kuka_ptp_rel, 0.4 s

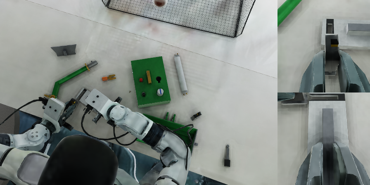R joints -55 -15 57 -7 49 56 -4, 231 124 21, 19 68 -70, 97 -26 1, 12. L joints 6 93 -61 -32 -57 -36 32, 203 204 27, 84 -19 -50, -22 -98 0, 12. Camera 83 -81 889, 26 10 -96, 33 -95 -1

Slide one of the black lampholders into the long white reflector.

R: GRIP(0.0)
L: PTP_REL {A1 1.81, A2 1.55, A3 -0.48, A4 1.26, A5 1.77, A6 -2.71, A7 -1.71}
L: GRIP(0.0)
